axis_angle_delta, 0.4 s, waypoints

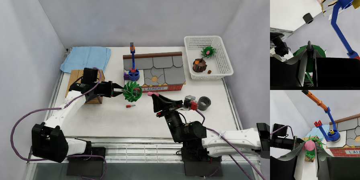R 178 -57 339, 91 32 27, 42 -73 -54, 19. L 278 102 215, 32 -73 -61, 83 -10 55, 15. Camera -157 10 958, 51 3 -86, 1 -100 -4

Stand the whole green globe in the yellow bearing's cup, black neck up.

right position: 0.2 -0.1 -0.1; rotation: 0.53 -0.59 -0.61 0.6; gripper: 0.6
left position: 0.2 0.0 0.4; rotation: -0.30 -0.95 0.10 0.6; gripper: 0.0
